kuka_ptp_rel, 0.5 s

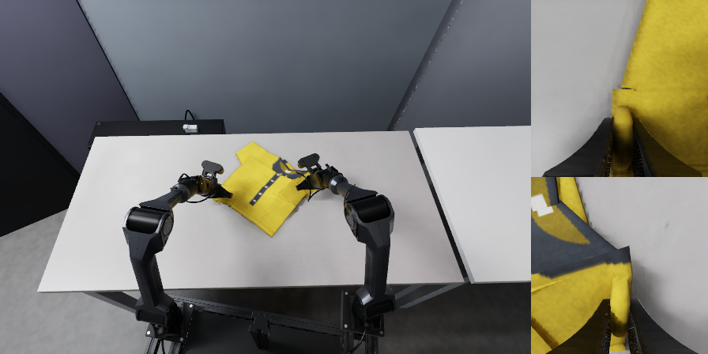R joints 20 120 -71 -7 17 -1, 468 -197 37, 50 7 -86, 32 -94 12, 12. L joints -22 118 -69 -16 19 23, 445 170 23, 44 -21 -87, -38 -92 3, 12. Camera -136 -2 1013, 54 -1 -84, -3 -100 -1

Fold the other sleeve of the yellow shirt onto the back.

R: PTP_REL {A1 -2.91, A2 9.67, A3 -21.48, A4 8.41, A5 25.27, A6 -21.70}
R: GRIP(0.0)
L: PTP_REL {A1 -1.47, A2 -5.13, A3 9.01, A4 0.07, A5 -4.51, A6 -1.39}
L: GRIP(0.0)
